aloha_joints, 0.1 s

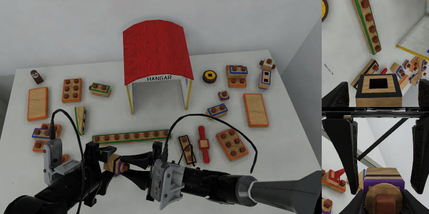R joints 50 100 -35 -22 -60 -36, 224 96 184, 34 94 -6, 67 -19 72, 31. L joints -31 55 -30 -13 19 -86, 235 135 190, 59 -45 -67, 67 -19 72, 60. Camera 31 36 772, 50 -6 -86, -11 -99 0
[-0.546, 0.965, -0.517, -0.228, 0.334, -1.509, 0.64, 0.866, 1.744, -0.605, -0.387, -1.050, -0.626, 0.33]

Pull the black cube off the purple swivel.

[-0.554, 0.988, -0.485, -0.244, 0.266, -1.486, 0.65, 0.866, 1.744, -0.605, -0.387, -1.050, -0.626, 0.00]
